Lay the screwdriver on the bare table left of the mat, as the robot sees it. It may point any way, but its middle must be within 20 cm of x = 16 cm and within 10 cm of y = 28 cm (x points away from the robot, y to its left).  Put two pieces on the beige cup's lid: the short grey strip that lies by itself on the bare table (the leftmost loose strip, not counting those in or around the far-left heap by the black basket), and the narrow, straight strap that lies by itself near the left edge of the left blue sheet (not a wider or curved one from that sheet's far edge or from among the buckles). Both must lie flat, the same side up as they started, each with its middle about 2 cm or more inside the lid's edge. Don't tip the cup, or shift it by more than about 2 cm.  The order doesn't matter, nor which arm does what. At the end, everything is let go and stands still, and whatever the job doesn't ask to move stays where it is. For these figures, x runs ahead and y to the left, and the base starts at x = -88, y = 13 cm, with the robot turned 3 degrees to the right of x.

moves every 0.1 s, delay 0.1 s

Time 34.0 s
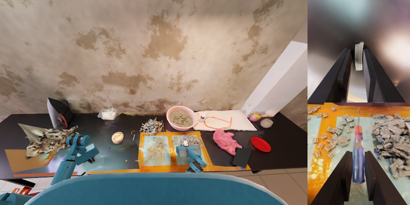C541 R556701351498576564600499504014e600655241 L383713329500600500581500559013e394655257 E500541

hold
hold
hold
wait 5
L500500500500500500494
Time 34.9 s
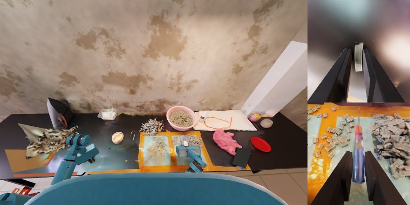C541 R556701351498576564600499504014e600655241 L383714329500600501581500559013e394655257 E500541

L500500500500500500494
hold
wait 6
L500497500
L500494500
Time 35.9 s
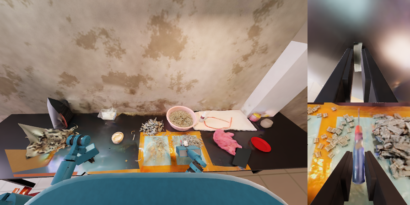C541 R556701351498576564600499504014e600655241 L383713329500600500581500559009e395655257 E500541

L500490501
L500487500
L500487501
L500487501
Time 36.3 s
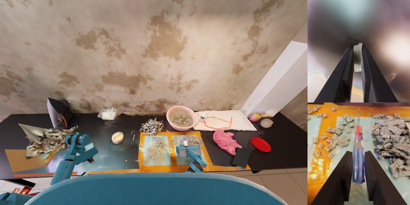C541 R556701351498576564600499504014e600655241 L383709328500600500580500559008e395654258 E500541

L500487501
L500493501
hold
hold
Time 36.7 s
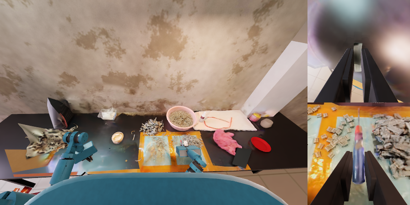C541 R556701351498576564600499504014e600655241 L383705328500600500580500559008e395654259 E500541

hold
R494500499500498500490 L502500502500501500500
R488500499500496500490 L504498505501503500500
R486500499500496500490 L504498506501503500500
R486500499500496500490 L504498506500503500500
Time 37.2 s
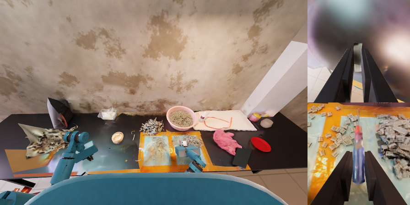C541 R552701351495576564600500508014e600655241 L384705330500600501582500557008e395654260 E500541

R486500499500496500490 L504498507500503500500
R486500499500496500490 L504498507500503500500
R486500499500495500490 L504497506500503500500
R490500499500497500490 L503498505
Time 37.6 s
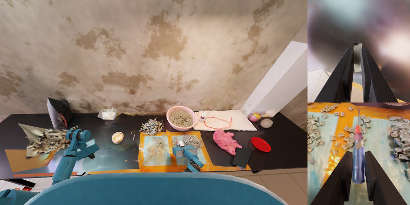C541 R546700350490576564599500515014e599655243 L386704333500600501585500553008e395653262 E500541

R490500499500497500490 L504499505500503500500
R486500499500496500490 L504498506500504500500
R486500499500496500490 L504498506500503500500e506498507
R486500499500496500490 L504498506500503500500e507498507
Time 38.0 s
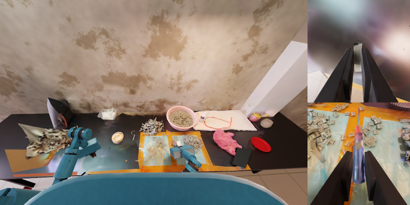C541 R541701350487576563598500520014e598655244 L388703335500600501587500549008e395653265 E500541

R486500499500495500490 L506498507500503499500
R486500499500495500490 L505498507500503500500
R487500499500496500490 L504498506500503500500
R490500500 L503498505
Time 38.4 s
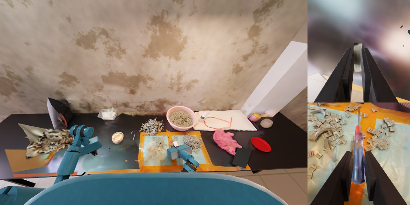C541 R535701349483577562596500527014e597655246 L390702338500600501589499545008e396652268 E500541

R489500500500497500490 L503499505500502500500
R486500499500495500490 L504499506500503500500
R486500499500496500490 L504498506500503500500
R487500499500496500490 L504498506500503500500
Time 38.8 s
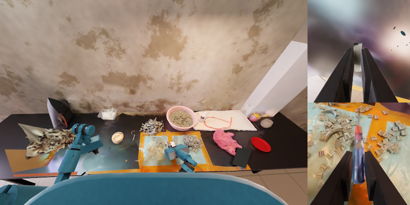C541 R530701349480577561595500532014e596655248 L391701340500600501591499542008e396651270 E500541

R486500499500495500490e502499508 L505499506500503500500
R486500499500496500490e502499509 L504499507500503500500
R487500499501496500490 L504498507500504500500
R490500499500497500490 L503499505
